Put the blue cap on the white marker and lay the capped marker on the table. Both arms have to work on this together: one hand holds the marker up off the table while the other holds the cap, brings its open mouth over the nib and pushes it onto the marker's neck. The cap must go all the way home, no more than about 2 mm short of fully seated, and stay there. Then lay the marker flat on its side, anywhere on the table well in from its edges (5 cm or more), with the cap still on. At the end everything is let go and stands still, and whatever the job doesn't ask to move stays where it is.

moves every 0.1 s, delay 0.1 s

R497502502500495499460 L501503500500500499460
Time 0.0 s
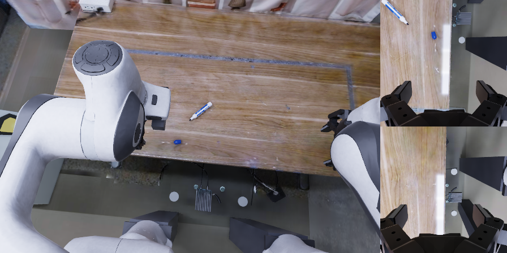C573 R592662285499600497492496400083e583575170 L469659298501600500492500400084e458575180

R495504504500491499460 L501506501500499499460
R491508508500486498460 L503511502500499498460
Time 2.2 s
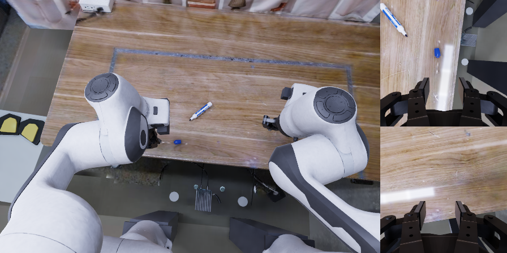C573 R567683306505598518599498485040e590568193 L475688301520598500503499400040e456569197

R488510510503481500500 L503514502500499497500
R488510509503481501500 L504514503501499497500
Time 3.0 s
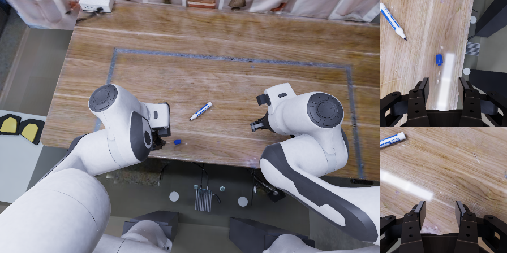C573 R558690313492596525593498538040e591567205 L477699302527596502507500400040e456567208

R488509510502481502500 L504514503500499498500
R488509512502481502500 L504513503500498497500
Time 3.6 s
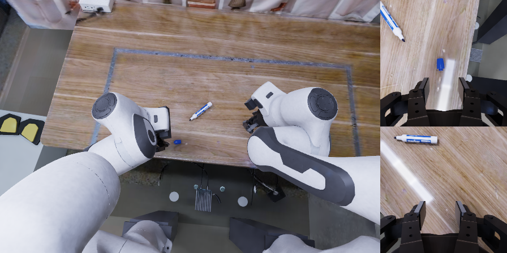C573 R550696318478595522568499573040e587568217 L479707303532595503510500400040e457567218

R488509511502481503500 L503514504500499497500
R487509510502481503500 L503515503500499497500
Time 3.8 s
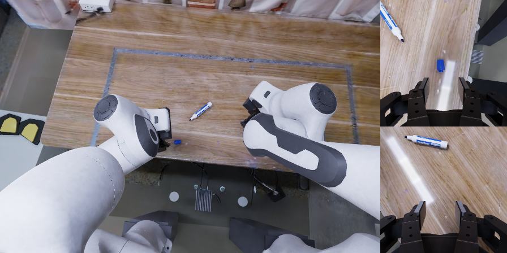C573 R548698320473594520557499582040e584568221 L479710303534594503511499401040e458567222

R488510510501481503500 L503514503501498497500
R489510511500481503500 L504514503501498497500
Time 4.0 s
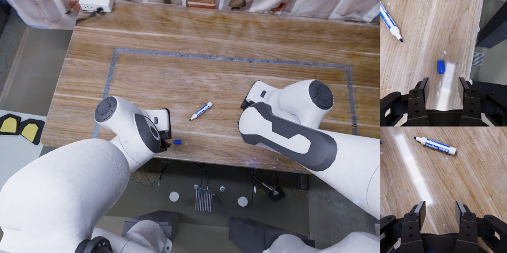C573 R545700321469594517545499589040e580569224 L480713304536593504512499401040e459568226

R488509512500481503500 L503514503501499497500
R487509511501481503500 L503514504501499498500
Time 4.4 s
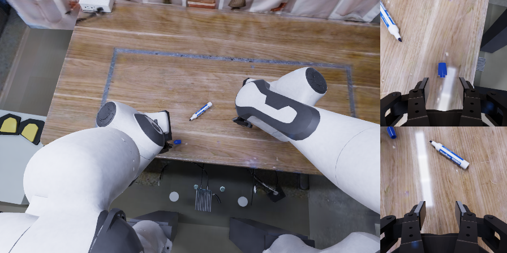C573 R540704325462592508519499598040e572572231 L481718304539592505514500401040e462569233

R495504506500491502500 L501507502500499499500
R494503505500490502500 L501506502
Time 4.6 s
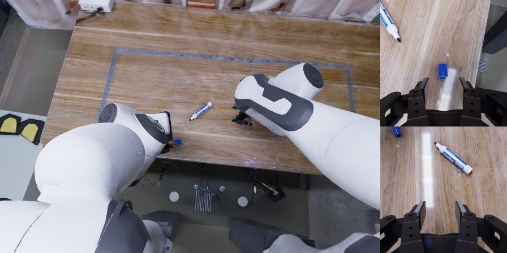C573 R539705326460592505511500599040e570574233 L481720305539592505515500401040e464569235

R493505505499491502500 L501508502500499498500
R495506506500492501500 L502508502
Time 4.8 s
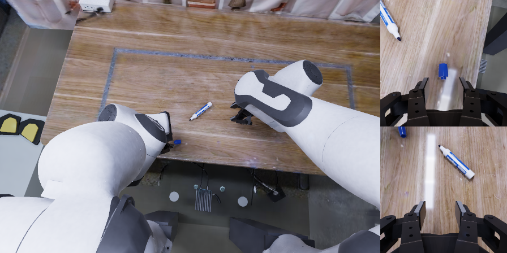C573 R538705327459591502506500600040e569574235 L481721305540592505515499401040e464570237

R496503503500495501500 L502504502
R496502503500495501500 L501503501
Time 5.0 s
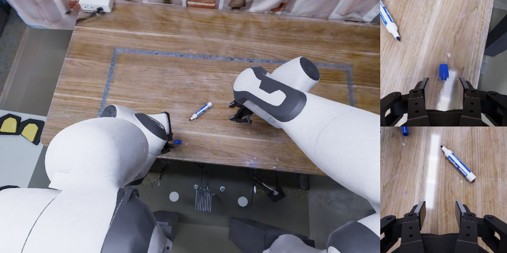C573 R537706327459591500501500600040e568575236 L482722305541591505515499401040e465570238

R496503504500493501500 L502504501501500499500
R495504505500493501500 L502506501
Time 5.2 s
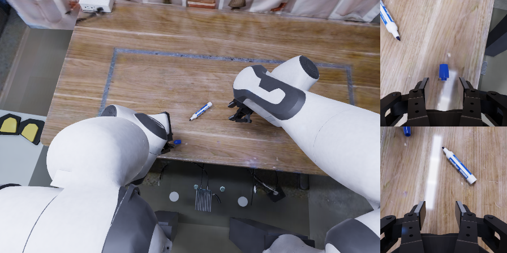C573 R536706328458591499497500600040e567576237 L482722305541591506515500401040e465570239

R498503503500496500500e502503507 L501505501
Re505500503 L501501502
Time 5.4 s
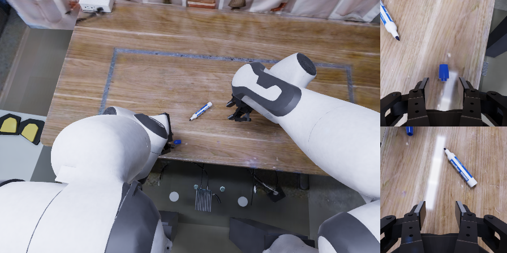C573 R536707329458591497493500600040e567577239 L482723305541591506515500401040e466571240

hold
hold
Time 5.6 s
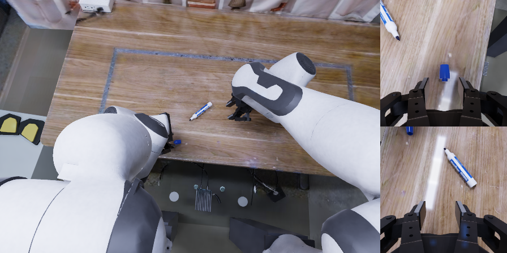C573 R536707329458591497493500600040e567577239 L482723305541591506515500401040e466571240

hold
hold
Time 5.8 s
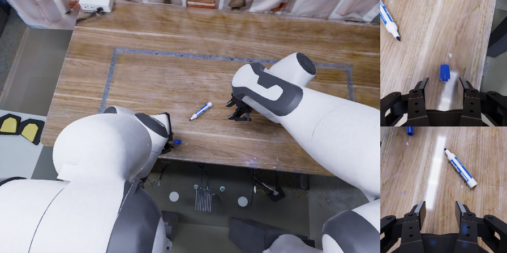C573 R536707329458591497493500600040e567577239 L482723305541591506515500401040e466571240

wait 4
L503502500
L505504500500499500500
L507505500
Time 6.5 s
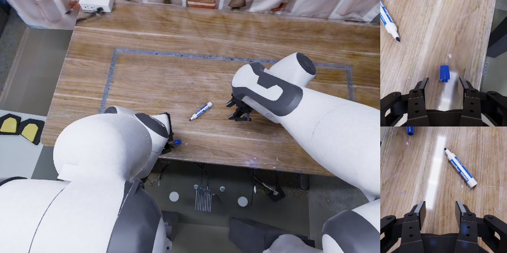C573 R536707329458591497493500600040e567577239 L483723305542591506516499401040e467571241

L506506501
L505506502500499500492
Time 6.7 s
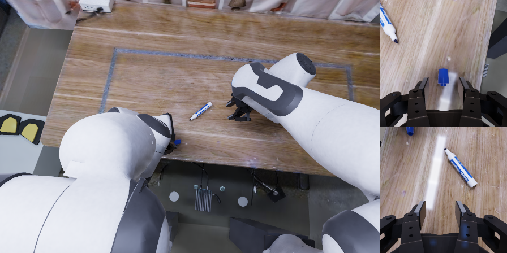C573 R536707329458591497493500600040e567577239 L485724305542591506516499401040e468571242

L504506502500499500492
L503506501501500500494
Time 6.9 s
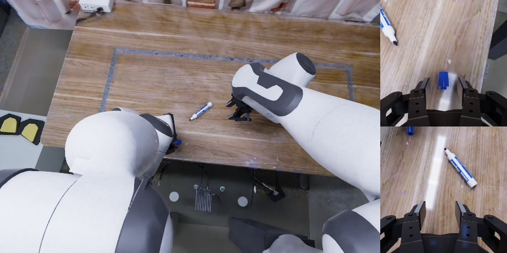C573 R536707329458591497493500600040e567577239 L486726305542591506517499401032e469572243

Re507500503 L502507501
Re508499503 L500508500
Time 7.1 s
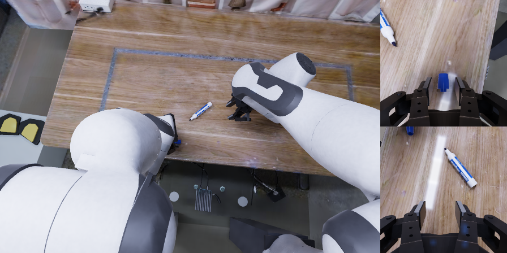C573 R536708329458591497493500600040e569577239 L486727305542590507517500401032e469573245

L499507501
L500505502
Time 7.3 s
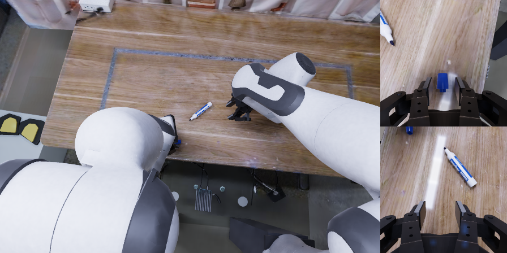C573 R536707329458591497493500600040e569576239 L486728305542591507517500401032e470573245

R497500499 L500505501
L499507500
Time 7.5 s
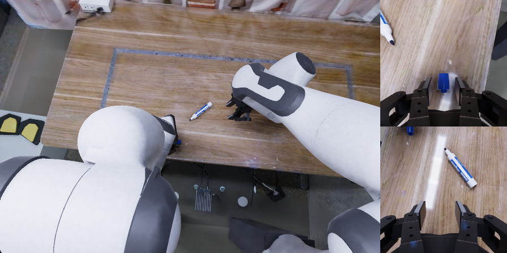C573 R535707328458591497493500600040e569576239 L486728305542591507517500401032e470573246

L499508501
L499507502
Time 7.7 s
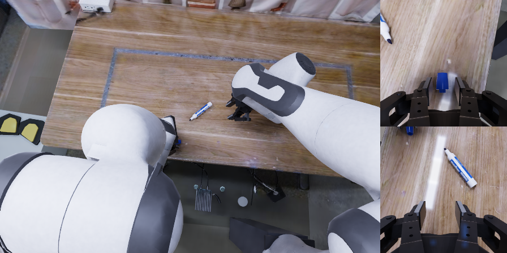C573 R536707329458591497493500600040e569576239 L486730305542591507517500401032e471574248

L500506501
Re507500502 L500506500
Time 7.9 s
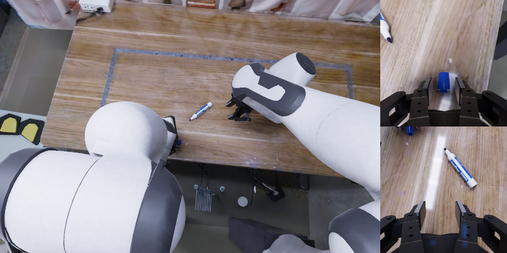C573 R536707329458591497493500600040e570576239 L486731305542591507517500401032e472575249

Re508499502 L500506501
L500508501
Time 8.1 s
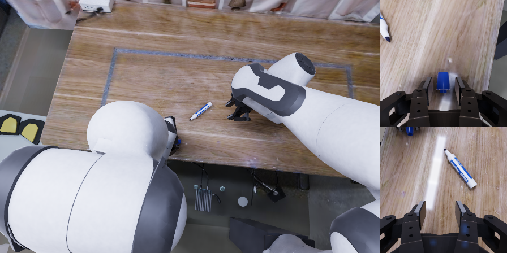C573 R536707329458591497493500600040e571576240 L486731305542590507517500401032e472575249

R500500500 L500500500
R500500500
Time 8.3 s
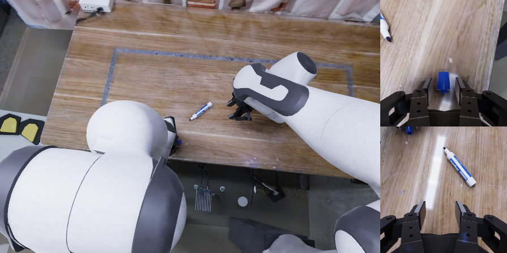C573 R536707329458591497493500600040e571576240 L486731305542590508517500401032e472575249

R503500501 L500499500
R503500501
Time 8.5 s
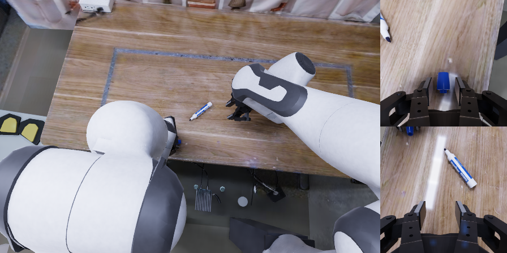C573 R536707329458591497493500600040e571576240 L486731305542590507517500401032e472575249

L499499500500500500469
L499499499500500500469
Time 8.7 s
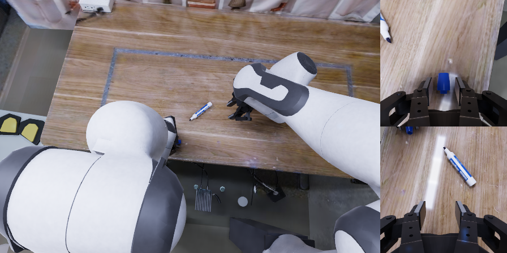C573 R536707329458591497493500600040e571576240 L486731305542590507517500401029e472575249

L499499499500500500471
L499499500500500500481
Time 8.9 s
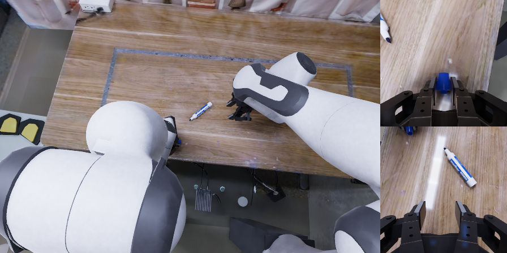C573 R536707329458591497493500600040e571576240 L486731305542590507517500401016e471575249

R497503504500496500500 L499493500500500500484
R492507507500492500500 L499487500500500500484
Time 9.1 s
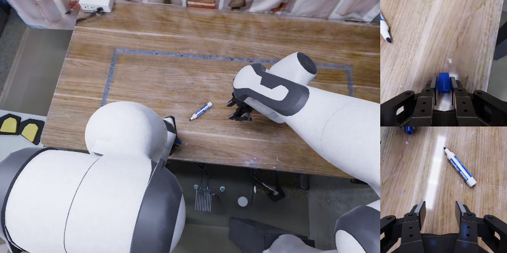C573 R535708329458591496489500599040e571577241 L486729305542590507517500401016e471574247

R486513512499488500500 L501477502501496500484
R483516515500485500500 L502473504500492500490
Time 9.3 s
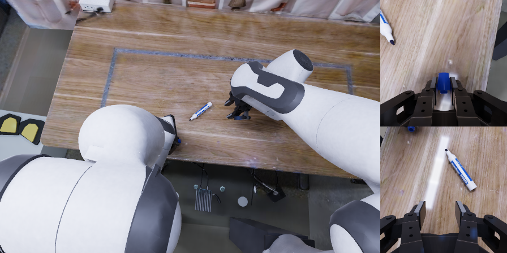C573 R533710331459591493483500598040e570579244 L486726306542590509519500402016e469572243

R482516517500483500500 L507477511500487500490
R484515517500483500500 L510483518500484500490
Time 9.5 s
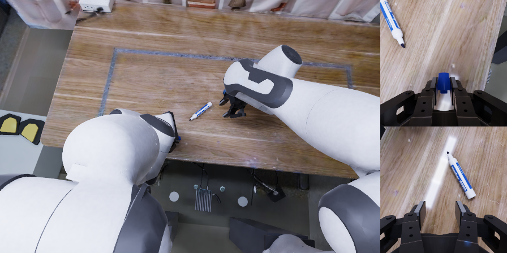C573 R529714335461591487468499595040e573583252 L487719309541590514531500405016e467570238

R483516517499483500500 L512493523500483501490
R481516514499484500500 L513498524500484500490
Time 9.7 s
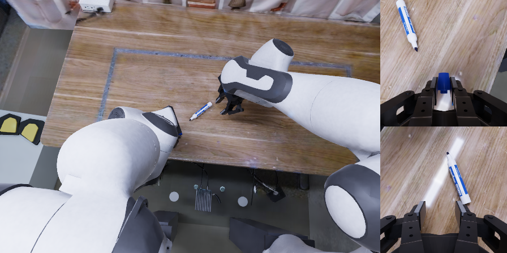C573 R526716337462591483459500591040e575587257 L489718312539590517540500408016e468570238

R488509510499490500500 L508501516500490500490
R493507508499493500500 L506502513500492500490
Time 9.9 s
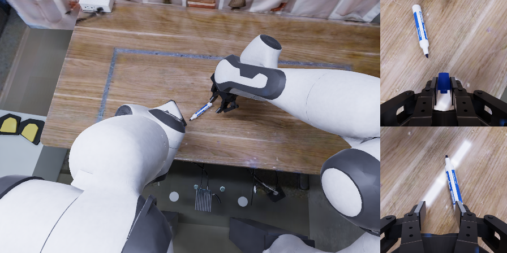C573 R523719339464591479451500587040e576590261 L491718317538590521548500412016e469571239

R493506506500492500500e512513514 L506500512500491500490
R490508507500492500500e513516516 L508500514501491501490
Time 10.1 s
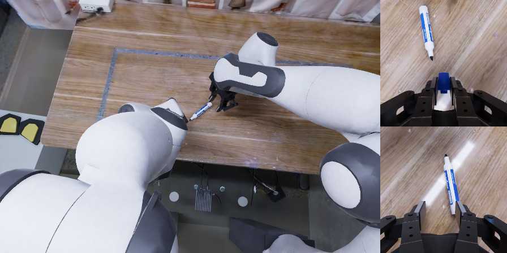C573 R521720341465591477445500583040e579594265 L492718320536590524554500416016e471572241

R494508507500494501500 L507502511500493501490
R496504505499496501500 L504502507500495500490
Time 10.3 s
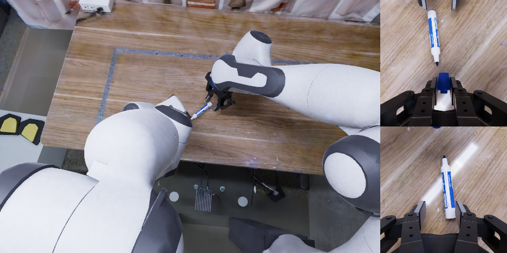C573 R521721342466591476442500582040e580596266 L493718321534591525558501418016e472572242

R494502503499496500500 L503501507500496499490
R495504504500496499500e511511509 L503501507500496500490
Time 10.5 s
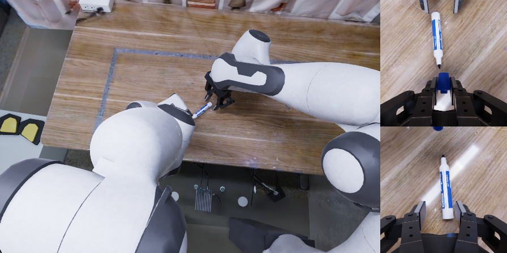C573 R519722342467591475439500580040e580598268 L494718323534590526561500420016e473572243

R496506504500495500500e515513511 L504501507500496501490
R497506505500496501500 L505501507500496501490
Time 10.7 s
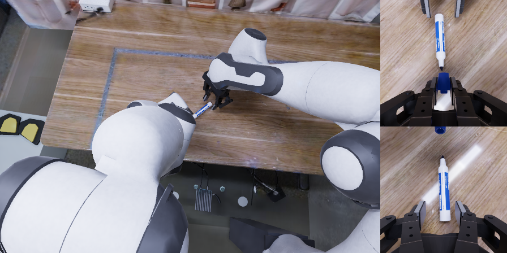C573 R518723343468591474437500578040e582599270 L494718324533590527562500422016e473573243

R498503504 L504501505500497500490
R496500501 L501501503
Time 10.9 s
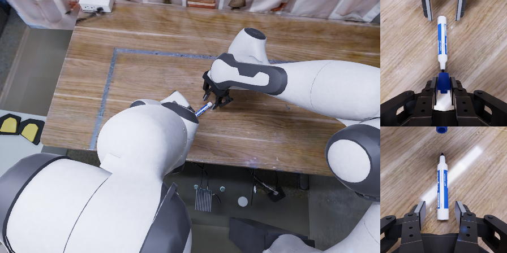C573 R518723344467591473436499577040e583601271 L495718325533590527564500423016e474573244

Re506504503
R502501500e507504503
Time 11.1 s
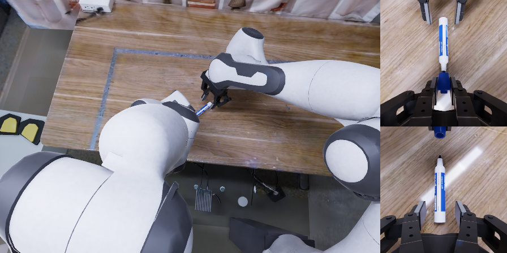C573 R517723344468591474436500577040e584601271 L495718325532590528564500423016e474573244

R502501500
hold
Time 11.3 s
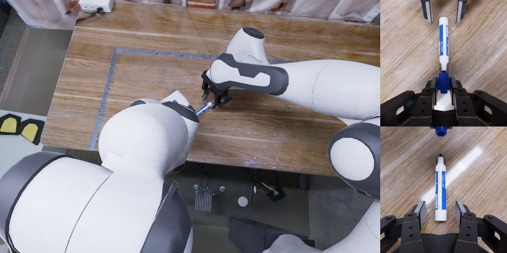C573 R518724344467591473436500577040e585602272 L495718325532590528564500423016e474573244

R497500499
hold
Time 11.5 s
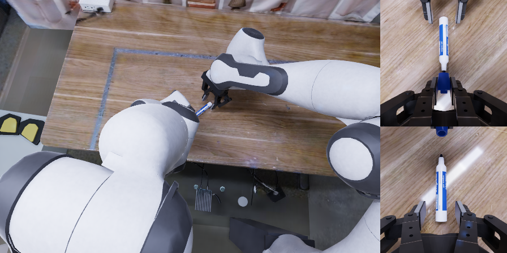C573 R517723344468591473436500577040e584602272 L495718325532590528564500423016e474573244

R502500501
hold
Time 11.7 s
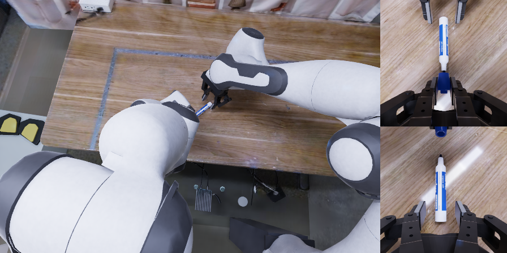C573 R518723344467591473436500577040e585602271 L495718325533590528564500423016e474573244

hold
hold
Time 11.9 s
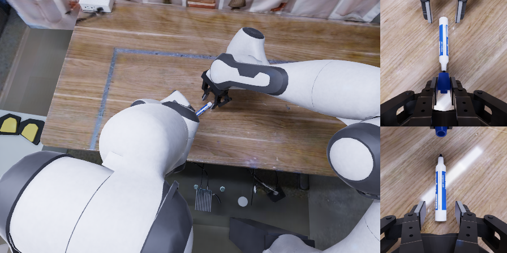C573 R518723344468591473436500577040e585602272 L495718325533590528564500423016e474573244

hold
hold
